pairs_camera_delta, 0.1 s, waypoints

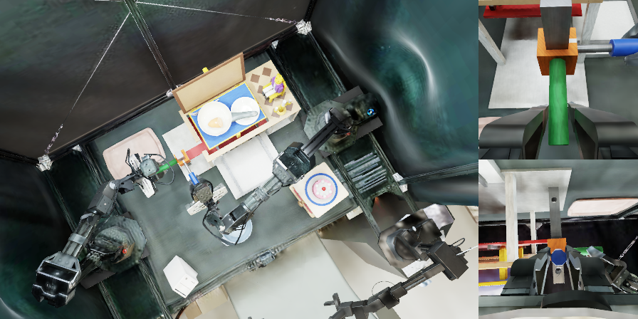R -158 72 1307, -51 -70 50, -85 52 -13, 19. L -271 32 1308, 61 -25 75, 49 87 -11, 18. Camera 1459, 0 -14 -99

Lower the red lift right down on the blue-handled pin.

R: position x=-2 y=+0 z=+23 rotation rx=+0.6 ry=+0.5 rz=-0.2 grip=-12 | L: position x=+0 y=+2 z=+21 rotation rx=+0.0 ry=+0.3 rz=-0.5 grip=-5
